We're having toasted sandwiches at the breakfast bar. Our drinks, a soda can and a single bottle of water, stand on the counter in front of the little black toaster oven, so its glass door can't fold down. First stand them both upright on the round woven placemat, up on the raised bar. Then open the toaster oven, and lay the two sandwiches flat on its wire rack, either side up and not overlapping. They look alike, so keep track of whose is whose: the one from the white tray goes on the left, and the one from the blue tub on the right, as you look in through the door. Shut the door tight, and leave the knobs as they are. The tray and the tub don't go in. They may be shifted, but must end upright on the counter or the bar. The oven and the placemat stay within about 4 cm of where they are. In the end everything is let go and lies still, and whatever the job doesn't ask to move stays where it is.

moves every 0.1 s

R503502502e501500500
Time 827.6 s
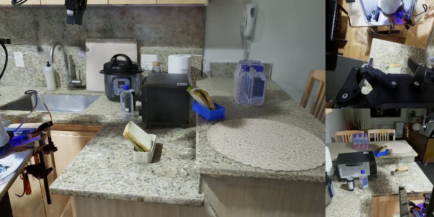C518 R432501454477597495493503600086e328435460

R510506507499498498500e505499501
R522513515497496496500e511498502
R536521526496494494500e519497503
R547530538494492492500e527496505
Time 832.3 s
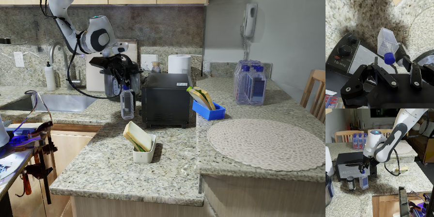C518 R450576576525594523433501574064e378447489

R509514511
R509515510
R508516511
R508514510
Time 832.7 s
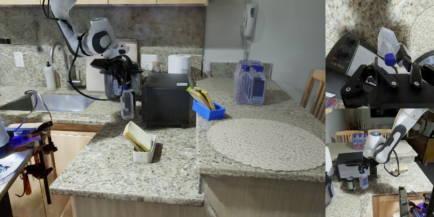C518 R451578577526594523433501574064e380449490

R507511510
R506509509
R506507508
R506506508
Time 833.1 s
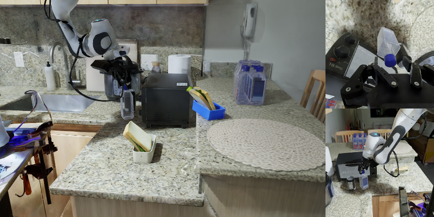C518 R452579577525594523433500574064e381450491

R506506507
R505506506
R503505504
R502503503
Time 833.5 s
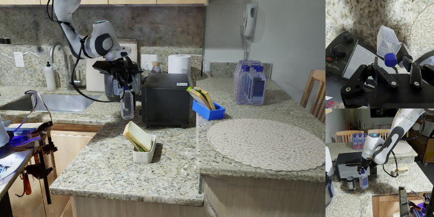C518 R453581579525594523433500574064e382451492

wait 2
R499498499
R499498498
R499498498
R499498498
R499499498
R499499498
R499498498
R499498498
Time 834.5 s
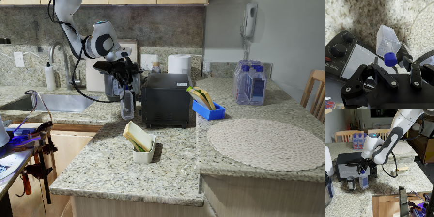C518 R453581579525594523433500574064e383452492

R499499498500500500460
R499499498500500500460
R499499498500500500460
R499499498500500500460
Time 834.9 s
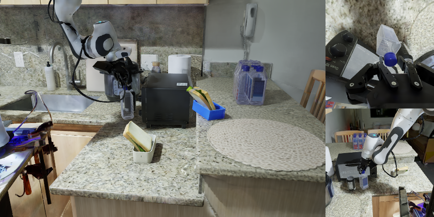C518 R453581579525594523433500574038e383452492

R499499498500500500460
R498500498500500500466
R498500498500500500468
R498500498500500500469
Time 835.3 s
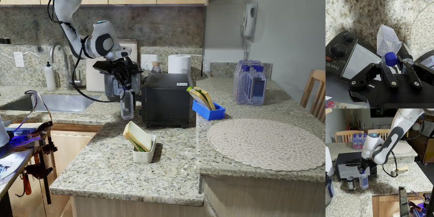C518 R453581579525594523433500574031e383451492

R499500499500500500469
hold
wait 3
R500486500
R500472500
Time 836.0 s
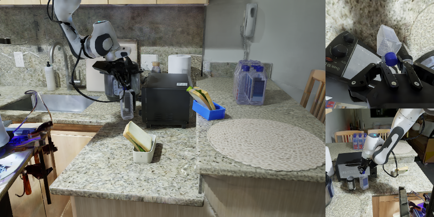C518 R453581579525594523433500574031e382450491

R500450499
R501430498
R498425486500501500490
R495428474500503499490
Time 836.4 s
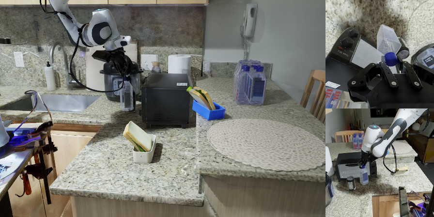C518 R454566577526594523435499576031e375445486

R491445461500504499490
R488459455499505500490
R487469452499505500490
R490477465
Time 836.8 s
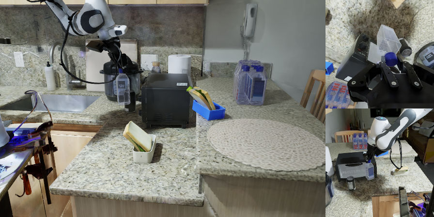C518 R451556564527594520440501580031e363438479

R491477467501503500490
R493476467501503500490
R494473462501504500490
R497475470
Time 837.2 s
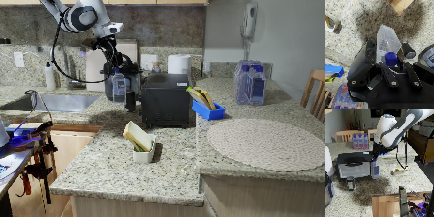C518 R449553553527594518445500583031e354436474

R501474468501503499490
R505475466501503499490
R508475461501504499490
R508477470501503499490
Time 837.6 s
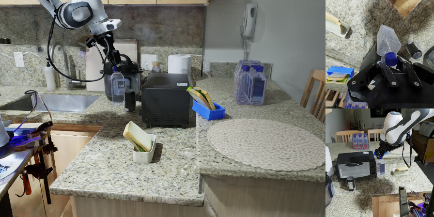C518 R450549541529594516450501587031e347435470

R512478471502502499490
R517479472502502499490
R522480468502503499490
R519482476
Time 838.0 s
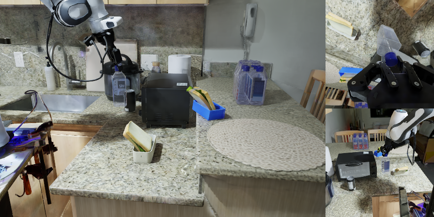C518 R453547530530594514455501589031e344434468

R524484477501502500490
R528485478502502500490
R534485476502502500490
R531485484
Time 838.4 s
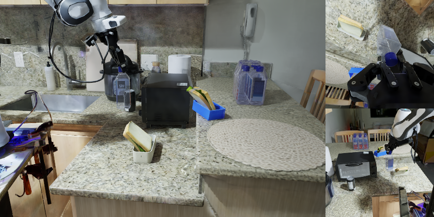C518 R459546520531594512460501591031e344434467

R535485485502500500490
R539487486502500500490
R545488483502501500490
R540490489
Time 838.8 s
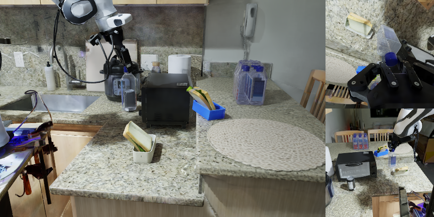C518 R466545512532594511463502593031e347434466

R542491487502501500490
R544491486502501500490
R548491482502501500490
R542491487
